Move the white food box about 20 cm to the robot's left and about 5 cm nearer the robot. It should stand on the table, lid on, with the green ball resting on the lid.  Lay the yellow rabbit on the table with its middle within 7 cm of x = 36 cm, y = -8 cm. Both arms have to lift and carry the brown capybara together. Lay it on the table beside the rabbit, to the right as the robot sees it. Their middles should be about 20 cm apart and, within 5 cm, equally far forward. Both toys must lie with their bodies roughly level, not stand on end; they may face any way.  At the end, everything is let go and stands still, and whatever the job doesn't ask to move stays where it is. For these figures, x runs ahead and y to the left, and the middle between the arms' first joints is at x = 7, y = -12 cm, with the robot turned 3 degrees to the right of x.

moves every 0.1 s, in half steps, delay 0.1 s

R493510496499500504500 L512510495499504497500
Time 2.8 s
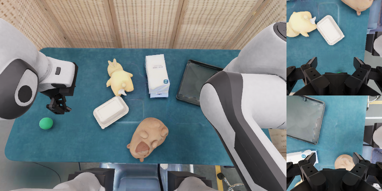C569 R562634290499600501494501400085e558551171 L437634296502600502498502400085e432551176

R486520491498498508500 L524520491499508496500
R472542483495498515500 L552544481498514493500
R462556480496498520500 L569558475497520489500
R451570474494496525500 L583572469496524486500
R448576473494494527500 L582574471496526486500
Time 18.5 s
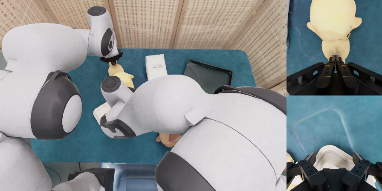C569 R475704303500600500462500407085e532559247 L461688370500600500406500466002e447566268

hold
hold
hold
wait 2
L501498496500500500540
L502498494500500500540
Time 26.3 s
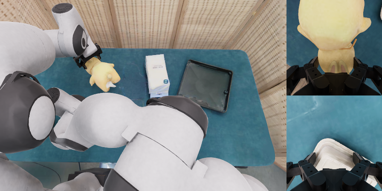C569 R425704292500600500463500407085e510573247 L434680363500600500424500435077e439559260

R484502499
R496502501
R522490509
R542478513
R564454518
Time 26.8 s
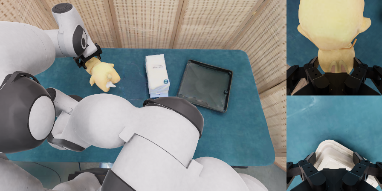C569 R426703293501600500463500407085e511571246 L434680363500600500424500435077e439559260

R572442516499498502500
R577424516499496502500
R583414518498496499500
R587410517498494499500
R588414515
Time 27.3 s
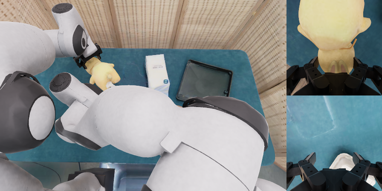C569 R446683298500600500467500406085e527557238 L434680363500600500424500435077e439558260

R600432508500494500500
R609446499500490500500
R617468488500490500500 L509500486
R622480484500490500500 L517500472
R623490482500488500500 L537500436
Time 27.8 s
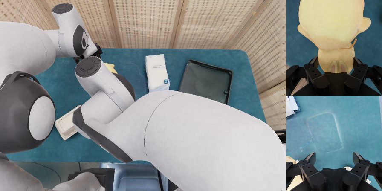C569 R475670298501600500474500403085e543546223 L436680361500600499424500435077e439557257

R622490479499488502500 L548498412
R622490479499490502500 L561498393
R623490482502490501500 L561498391
R623490482502488501500 L562498389
R623490482502488501500 L560498389
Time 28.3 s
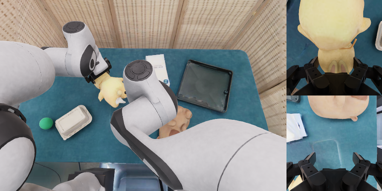C569 R506667293500600500484500401085e557543206 L451680336500600499424500435077e439549242

R623488482500488500500 L562498389
R623486482501488498500 L561498391
R619478483501490498500 L561500391
R617474482501492498500 L559498391
R597472486500492500500 L553506404
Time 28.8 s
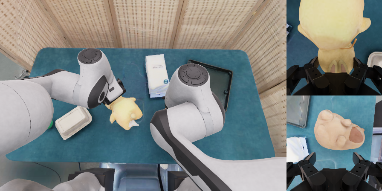C569 R537663288500600500494500400085e567545188 L467680308500600499424500435076e438544226

R579476489500494500500 L547512418
R548486494 L529538446
R533490496499498497500 L520558462
R513496500 L507572485
R508498500 L505574497
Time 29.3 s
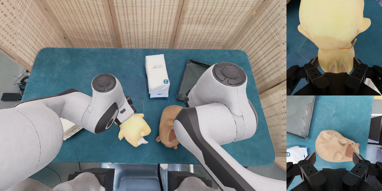C569 R548659286499600500497500400085e570548179 L475691295500600499424500435076e440544223

R504498501 L503554505
R504500501 L501538504
R504500501 L499524502
R504500501 L500522500
L500514500502500501514
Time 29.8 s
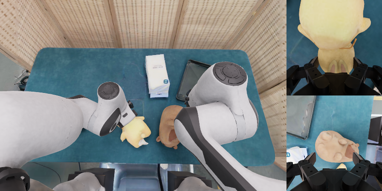C569 R549659286500600500497500400085e570548179 L475701295500600500424500435076e445547234

L500506500502500501509
L500502500500500500509
hold
hold
hold
